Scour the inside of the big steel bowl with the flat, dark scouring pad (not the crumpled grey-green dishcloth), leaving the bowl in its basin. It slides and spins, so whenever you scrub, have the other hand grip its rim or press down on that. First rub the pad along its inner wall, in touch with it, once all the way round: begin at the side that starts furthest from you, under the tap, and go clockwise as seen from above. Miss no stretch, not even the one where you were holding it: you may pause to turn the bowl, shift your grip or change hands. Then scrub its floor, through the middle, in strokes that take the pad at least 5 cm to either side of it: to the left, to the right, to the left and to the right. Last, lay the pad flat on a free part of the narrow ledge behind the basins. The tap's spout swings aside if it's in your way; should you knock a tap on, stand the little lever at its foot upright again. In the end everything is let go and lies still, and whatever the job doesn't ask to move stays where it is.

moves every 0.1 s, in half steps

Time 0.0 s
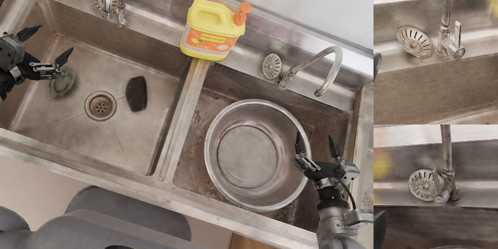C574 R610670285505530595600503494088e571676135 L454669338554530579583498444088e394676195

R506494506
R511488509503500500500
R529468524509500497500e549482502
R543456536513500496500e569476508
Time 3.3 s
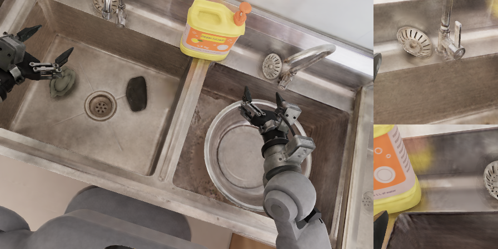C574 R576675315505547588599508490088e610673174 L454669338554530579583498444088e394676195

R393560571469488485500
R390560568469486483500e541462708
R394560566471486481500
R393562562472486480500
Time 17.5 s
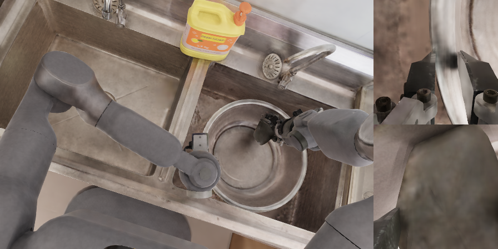C574 R615745302503598521556516419069e597585261 L555741272526595517597474500016e457658303

R560494444497524497490 L496502493
R555496436497530494490 L499502493
R546500424497536494490 L497502491
R539500420497538494490e543490458 L496502493
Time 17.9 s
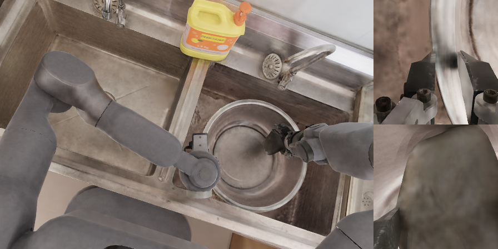C574 R623744291509598520538515409069e602583256 L556740272526595517597474499016e458658303

R527502416497544494490e550492448 L496502493
R518502415499552496490 L496504493
R505502417497556497490 L496504493
R496502415499558499490 L496504493
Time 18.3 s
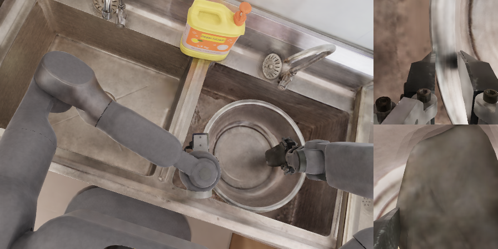C574 R626744278518597516503515401069e610582247 L556740272526595517596474499016e458658303

R484504415499560499490e559512432 L493504493
R474504419497562500490e565520426 L493504493
R460506419496566501490 L493504493
R454508424496566501490 L494504491
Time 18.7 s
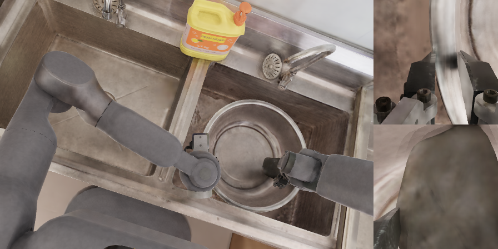C574 R622743266525597507459517410069e620585236 L556740272526595517596474499016e458658303

R442508434496564501490 L494504491
R434510435496564501490e511528497 L493504493
R426510447496562501490e497524520 L493504493
R426508455493558501490 L493504493
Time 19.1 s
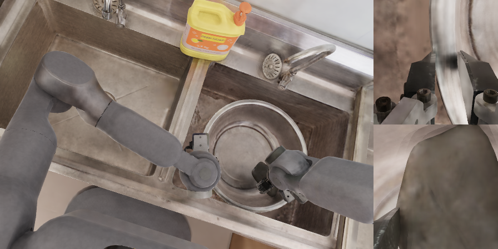C574 R612744257527596495423518439069e622590235 L556740272526595517596474499016e458658303

R423508466493558501490 L494504494
R420508475493560501490e475516549 L496504493
R418508485493560504490e461504563 L493504493
R427506493493560501490 L494504494
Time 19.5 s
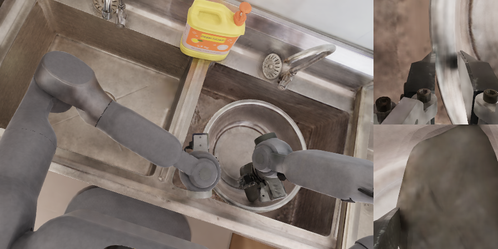C574 R598745254521596481404517479069e619594242 L556740272526595517596474499016e458658303

R429506505494564503490 L494502494
R426506510493564504490 L496502493
R442506512496550504490 L497502494
R456504509497532506490 L499502496
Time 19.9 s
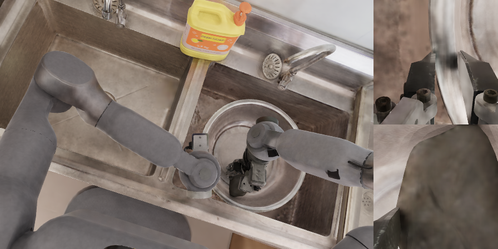C574 R588745257511595472403516518069e616596247 L555741272525595517597474499016e458658303

R475504500497516503490 L499502496
R483502497 L499502496
R487502496 L499502496
R489500494 L499502496
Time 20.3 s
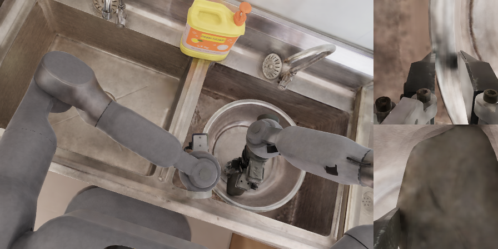C574 R587745257509595471404516522069e615597248 L555741272525595517597474499016e458658303

R489500494 L499502496
R489500494 L499502496
R490500493 L499502496
R492500494 L499502496
R493502493 L499502496
R493502493 L499502496
R483502500500510503490 L499502496
R474502508499522504490 L499502496
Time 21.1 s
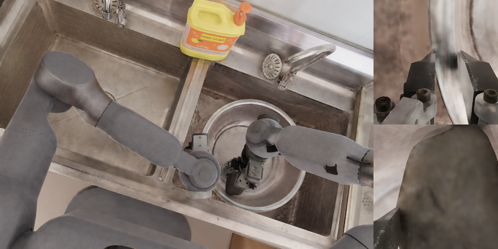C574 R586745258508595470405516527069e615597248 L555741272525595516597475500016e458658303

R460502522497546503490
R449502536497566503490
R448502547499570504490
R457502550500570503490e520532483
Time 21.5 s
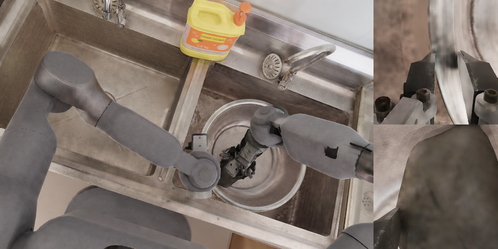C574 R578746264494595468426517565069e616600248 L555741272525596516597475500016e458658303

R461500560501572501490e524534476
R464500563501572501490
R476498568503570500490
R481496575503570500490
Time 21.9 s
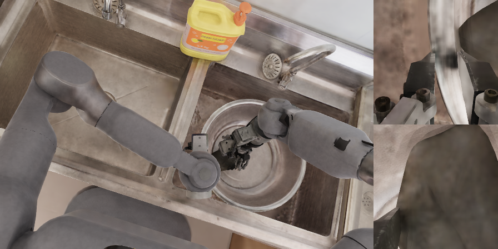C574 R573746275480595475469518593069e620605244 L554741272524596516597475500016e457658303

R490496576503570500490
R502496579503568497490e523532472
R510492582504568496490e524532468
R516492577503568497490
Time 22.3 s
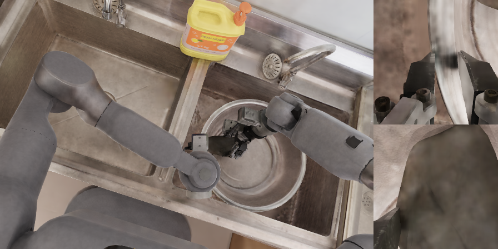C574 R574746286473595485518520596069e623611240 L554741272524596516597475500016e457658303

R529492578506566497490
R534492575506564497490
R546492567506566497490
R556492569507566496490
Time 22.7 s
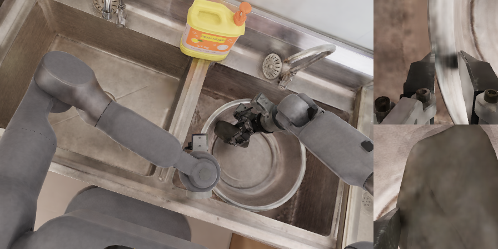C574 R580746297471596499561519577069e627615234 L554741272525596516597475500016e457658303

R561490557506564494490
R567492549504564493490
R572490542504564493490
R573492529503562492490e510494473
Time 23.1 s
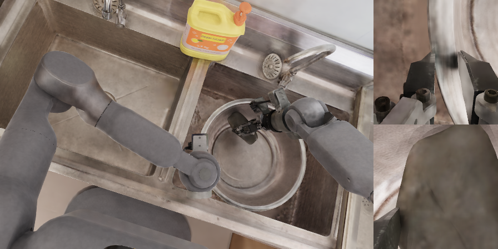C574 R591746304477597511589517541069e630618226 L555741272525596516597475500016e457658303

R579492521502562490490e507476485
R582490512500562489490
R585490501497562489490
R582492495496562490490
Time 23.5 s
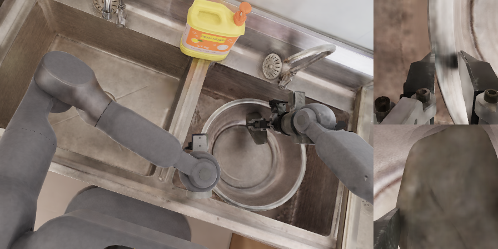C574 R604745304489598516599512497069e632616222 L555741272525595516597475499016e457658303

R558492494496546493490e502482493
R544494496499530493490e499474504
R533492502502514493490
R521494505501504496490
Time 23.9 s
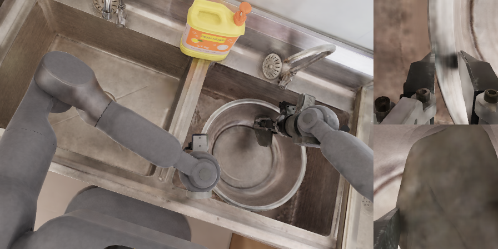C574 R609745303494599515597510478069e632614221 L555741272525595516597475499016e457658303

R514494506
R514494506
R513496507
R513496507
R511496506
R511496506
R510496507
R506500497499500496490
R500504489496498496490
R481518466490496496490
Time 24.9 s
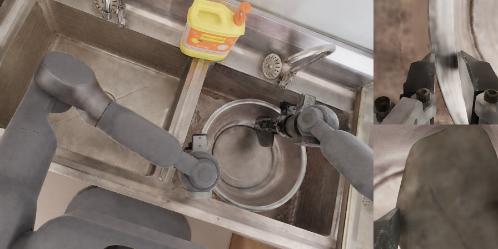C574 R610745301496599514597507478069e632614222 L555741271525595516597475499016e458658303

R461534443485494496490e488488531
R449550430486492497490e487490535
R454554430487490496490
R460556430489492497490
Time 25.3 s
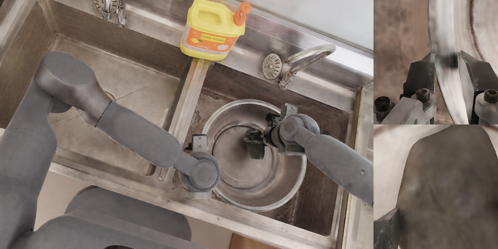C574 R603754290499600506598502482069e630613227 L555741271525595516597475499016e458658303

R458558434489492500490
R470550443492494500490
R478540454493494498490
R486524469494496500490e488494525
